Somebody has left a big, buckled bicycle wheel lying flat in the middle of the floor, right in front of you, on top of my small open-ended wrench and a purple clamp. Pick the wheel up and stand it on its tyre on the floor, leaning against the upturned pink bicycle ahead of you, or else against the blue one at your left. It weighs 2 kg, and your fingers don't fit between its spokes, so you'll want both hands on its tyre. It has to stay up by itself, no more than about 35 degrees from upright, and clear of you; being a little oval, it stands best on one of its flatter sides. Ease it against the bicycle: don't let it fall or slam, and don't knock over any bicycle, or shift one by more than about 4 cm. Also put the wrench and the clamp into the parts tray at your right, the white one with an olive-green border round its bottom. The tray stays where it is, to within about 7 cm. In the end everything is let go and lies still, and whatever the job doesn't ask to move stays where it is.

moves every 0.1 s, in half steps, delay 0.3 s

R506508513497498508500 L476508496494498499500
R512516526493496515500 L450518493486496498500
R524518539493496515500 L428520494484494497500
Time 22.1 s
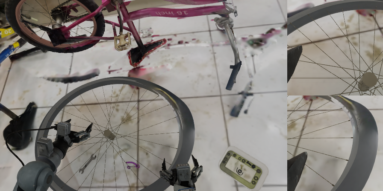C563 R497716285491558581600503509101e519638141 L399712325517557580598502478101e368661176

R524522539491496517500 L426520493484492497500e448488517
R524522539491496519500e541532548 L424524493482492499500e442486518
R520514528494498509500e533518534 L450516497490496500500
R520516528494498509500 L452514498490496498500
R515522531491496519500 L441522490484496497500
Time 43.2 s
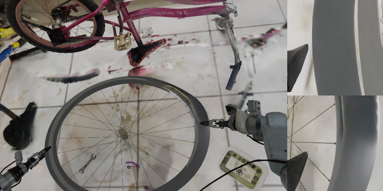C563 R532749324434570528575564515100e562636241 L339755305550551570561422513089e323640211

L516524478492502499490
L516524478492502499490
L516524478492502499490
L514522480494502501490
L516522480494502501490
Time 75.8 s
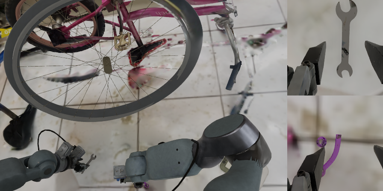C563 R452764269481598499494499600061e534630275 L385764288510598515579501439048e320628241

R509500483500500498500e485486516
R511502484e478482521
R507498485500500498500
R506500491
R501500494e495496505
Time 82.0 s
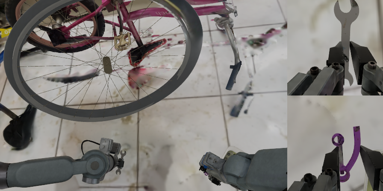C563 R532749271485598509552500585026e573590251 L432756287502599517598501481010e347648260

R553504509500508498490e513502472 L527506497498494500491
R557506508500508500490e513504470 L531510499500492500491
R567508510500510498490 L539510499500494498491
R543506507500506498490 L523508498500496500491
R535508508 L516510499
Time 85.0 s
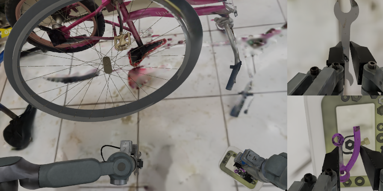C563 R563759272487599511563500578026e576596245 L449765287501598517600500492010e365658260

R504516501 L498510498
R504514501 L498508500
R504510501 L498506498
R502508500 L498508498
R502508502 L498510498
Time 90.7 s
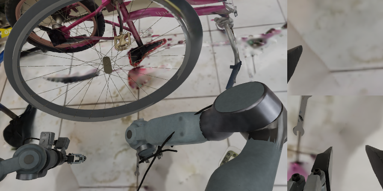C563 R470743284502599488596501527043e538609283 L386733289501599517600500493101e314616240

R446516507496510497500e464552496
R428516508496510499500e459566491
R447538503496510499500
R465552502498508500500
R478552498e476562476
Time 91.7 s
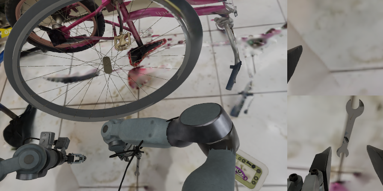C563 R448755286502599483599500515045e520630281 L386733289501599517600500493101e314616240

R501520496e497528483
R499516496
R500514500
R496514499
R495514495
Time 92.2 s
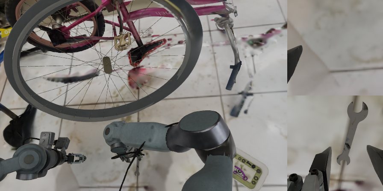C563 R448761286502599483599500514045e519635279 L386733289501599517600500493101e314616240

R499510496
R501506496
R498502498
hold
hold
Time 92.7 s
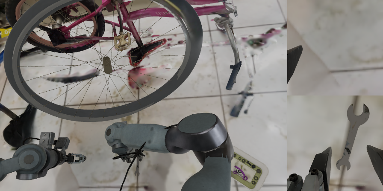C563 R448764286502599484599500514045e518636278 L386733289501599517600500493101e314616240

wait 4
R503510496498512498500
R505518495498522498500
R505518495500522500500
R505512497500516500500
R502512498498516500500e510524477
R500512502500518500500e508528475
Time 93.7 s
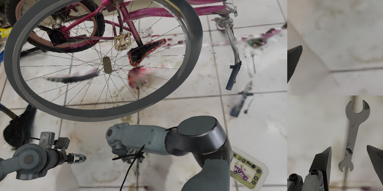C563 R448766285502598483600499505045e518638276 L386733289501599517600500493101e314616240

R502514502500520500500
R502512502500512500500
R502508502
R500504502500502500460
R500502502500500500460e501510492
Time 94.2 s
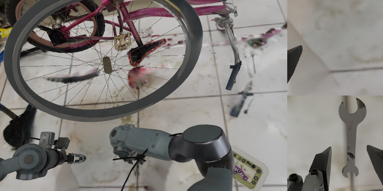C563 R448769284499598482600499491045e520643272 L386733289501599517600500493101e314616240

R504502503500500500467e504508490
R504502501500502500486
R504500503500502500490
R504500501500500500490
R504500501500500500490
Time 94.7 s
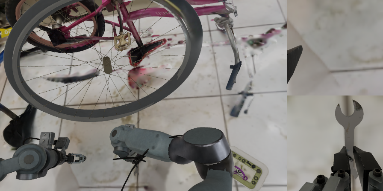C563 R448770284499598482600499490010e520644271 L386733289501599517600500493101e314616240

hold
hold
hold
hold
hold
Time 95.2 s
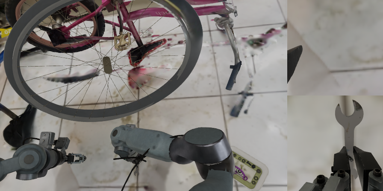C563 R448770285499598482599499490010e521644271 L386733289501599517600500493101e314616240

R512478500
R525456498
R536426504
R540408503502498502490
R548426502502490502490e572470484
R547448498499486504490e561478478
R550460490499488504490
R529476497500492502490
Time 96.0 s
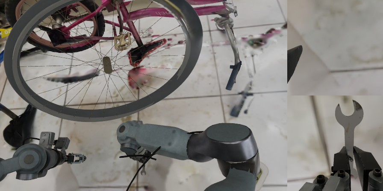C563 R460757284501598482600498491010e534637270 L386733289501599517600500493101e314616240

R532484501500488500490
R549488496500482502490
R571488498502480500490
R541492499500488500490
R533492498500488502490
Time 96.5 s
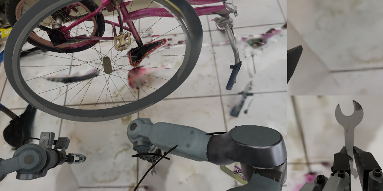C563 R472750283502598482600499503010e545632267 L386733289501599517600500493101e314616240

R549494498500482502490e528458503
R574496496500480500490e532448501
R543496499500486500490
R541496497500486500490
R551494499500480502490
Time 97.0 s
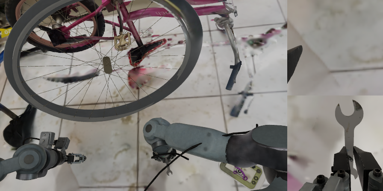C563 R488749282504598482598499517010e554624264 L386733289501599517600500493101e314616240

R572494496500480500490e526448500
R539496499500488500490e507452517
R543496499500488500490
R555496497500482502490
R574496494500480500490e507436515
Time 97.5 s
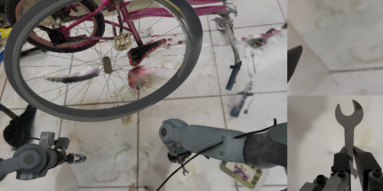C563 R502749281507598483595499532010e560615263 L386733289501599517600500493101e314616240

R543494497500486498490
R545494500500488498490
R555496497500482502490
R574496494498480500490e508456501
R545496498498488498490e493462515
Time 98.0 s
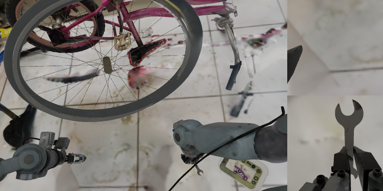C563 R516748280509598485589499545010e561604265 L386733289501599517600500493101e314616240

R544496502500488498490
R555496501500480502490
R576496497500480500490
R547496500500490500490e489466516
R543496499500490500490e481464525
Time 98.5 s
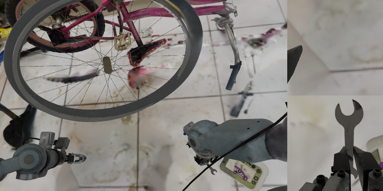C563 R530748279511598486581500559010e563597266 L386733289501599517600500493101e314616240

R560496504500480500490
R580498496500480498490
R547496498500490498490
R543500499500494500490e482480519
R550504503500488502490e480480523
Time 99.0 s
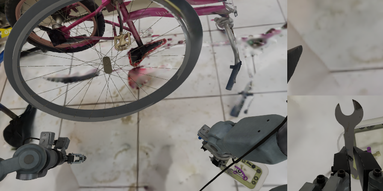C563 R545748279512598488570500571010e563590266 L386733289501599517600500493101e314616240

R569502500499488496490
R545502500500494498490
R530504503
R528508501
R528510501e492504509
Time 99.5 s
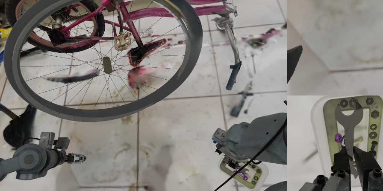C563 R558749278514598489564500577010e562587268 L386733289501599517600500493101e314616240

R523508498e490504510
R518506499
R514506498
R513506498
R514504500
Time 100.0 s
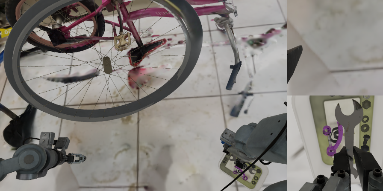C563 R565751278514598489563499577010e562588268 L386733289501599517600500493101e314616240

R514504498
R511502498
R504502499
hold
hold
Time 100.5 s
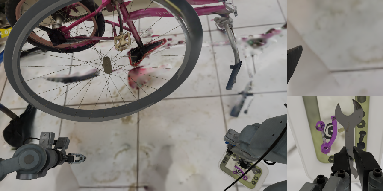C563 R568752278514598489563499577010e562589268 L386733289501599517600500493101e314616240

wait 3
R500518498500496500490
R505534495
R507534493
R506526501
R499522504
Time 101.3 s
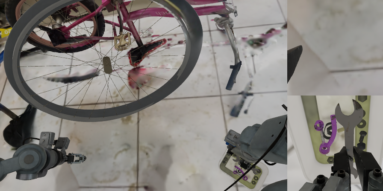C563 R569755277514598489562500578010e561591268 L386733289501599517600500493101e314616240

R498520502
R500516502
R499514504
R499516504
R498512502
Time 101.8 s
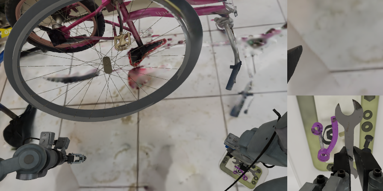C563 R570761276514598489562500578010e560597269 L386733289501599517600500493101e314616240

R500508500
R498508502
R498506502500498500515
R498502502500498500515
R498500502500500500512
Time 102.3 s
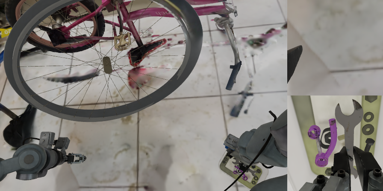C563 R570764276514598489562500578010e559600270 L386733289501599517600500493101e314616240

hold
hold
hold
hold
hold
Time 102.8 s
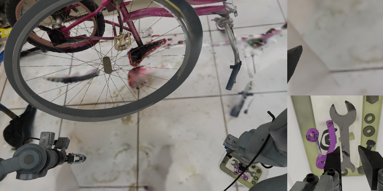C563 R570764276514598489562500579023e559599270 L386733289501599517600500493101e314616240

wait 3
R500478500
R500454502
R502424502
R498406498
R481402495500500500532e533412463
R465406492500500502532e527416462
R445414489501500504540
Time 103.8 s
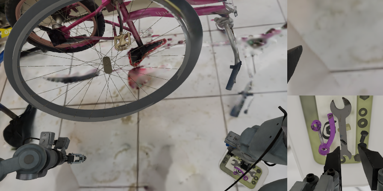C563 R570753277515598489562499579023e561590268 L386733289501599517600500493101e314616240

R441418488502500502540
R459452489500500502540
R485484495500500500526e491482507
R503500494498500500512e490494510
hold
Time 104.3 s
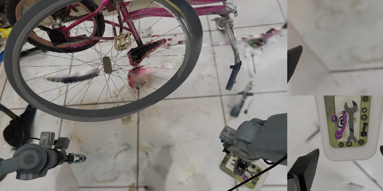C563 R560731275514598490562499579082e566572260 L386733289501599517600500493101e314616240

R504500501
hold
hold
hold
hold
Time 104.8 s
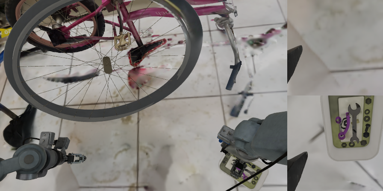C563 R559731275514598489562500579101e565570261 L386733289501599517600500493101e314616240

hold
hold
hold
hold
hold
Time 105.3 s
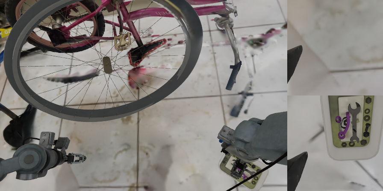C563 R559731275514598489562500579101e565570261 L386733289501599517600500493101e314616240

hold
hold
hold
hold
hold
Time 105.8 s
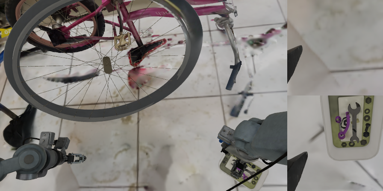C563 R559731275514598489562500579101e565570261 L386733289501599517600500493101e314616240

done
